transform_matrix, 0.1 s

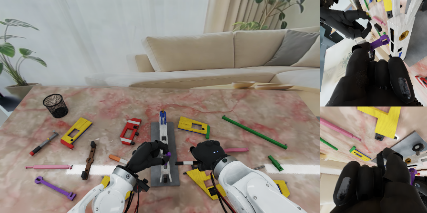R 376 -152 97, 1 44 -90, -100 1 0, 8, tips 8 -148 182, 14 -152 176, -26 -133 97, -14 -131 88, 7 -125 77. L 383 -44 145, 5 -98 -17, 98 8 -16, 12, tips -35 139 189, -30 144 180, -41 124 94, -31 126 85, -12 122 85. Camera 96 -12 689, 68 -1 -73, 0 -100 1
right matrix: -0.011 -1.000 0.005 0.376 -0.900 0.012 0.437 -0.152 -0.437 0.000 -0.900 0.097; gripper: 0.008; thumb: 0.008 -0.148 0.182; index: 0.014 -0.152 0.176; middle: -0.026 -0.133 0.097; ring: -0.014 -0.131 0.088; little: 0.007 -0.125 0.077
left matrix: -0.175 0.983 0.048 0.383 0.163 0.077 -0.984 -0.044 -0.971 -0.164 -0.174 0.145; gripper: 0.012; thumb: -0.035 0.139 0.189; index: -0.030 0.144 0.180; middle: -0.041 0.124 0.094; ring: -0.031 0.126 0.085; little: -0.012 0.122 0.085

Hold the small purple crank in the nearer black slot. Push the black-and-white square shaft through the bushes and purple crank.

right matrix: -0.018 -1.000 0.008 0.376 -0.900 0.020 0.436 -0.150 -0.436 0.001 -0.900 0.090; gripper: 0.000; thumb: 0.008 -0.148 0.183
left matrix: -0.160 0.986 0.050 0.383 0.143 0.074 -0.987 -0.044 -0.977 -0.151 -0.153 0.140; gripper: 0.000; thumb: -0.036 0.139 0.189
